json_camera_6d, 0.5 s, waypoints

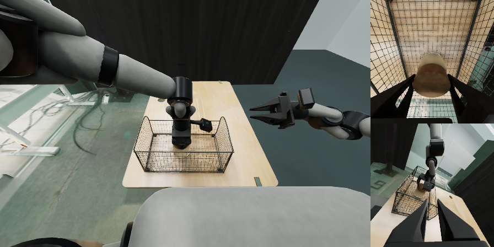R 218 -34 413, -99 5 16, -1 -97 24, 22. L -13 69 532, 0 69 72, 0 72 -69, 69. Base. Camera 513, 0 -70 -72
{"right": {"position": [0.218, -0.034, 0.413], "rotation": [-0.168, -0.237, -0.957, -0.009, -0.970, 0.242], "gripper": 0.022}, "left": {"position": [-0.013, 0.069, 0.532], "rotation": [1.000, -0.003, 0.001, 0.003, 0.722, -0.692], "gripper": 0.069}, "base": [0.000, 0.000, 0.000]}

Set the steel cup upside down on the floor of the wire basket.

{"right": {"position": [0.218, -0.034, 0.413], "rotation": [-0.162, -0.237, -0.958, -0.010, -0.970, 0.241], "gripper": 0.024}, "left": {"position": [-0.011, 0.068, 0.537], "rotation": [1.000, -0.003, 0.003, 0.004, 0.722, -0.692], "gripper": 0.028}, "base": [0.000, 0.000, 0.000]}
